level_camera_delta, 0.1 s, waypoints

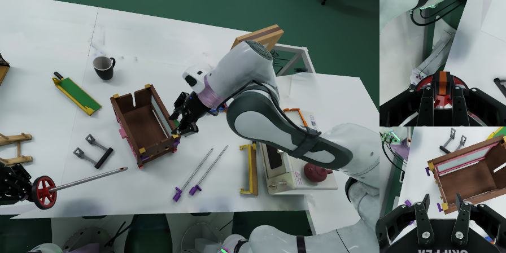R 55 570 278, -44 89 -14, -19 7 98, 52. L -343 682 64, 59 74 -32, -21 52 83, 23. Camera 868, 17 89 43, 98 -19 0

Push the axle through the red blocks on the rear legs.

R497534498508483491501 L483555497493497505478
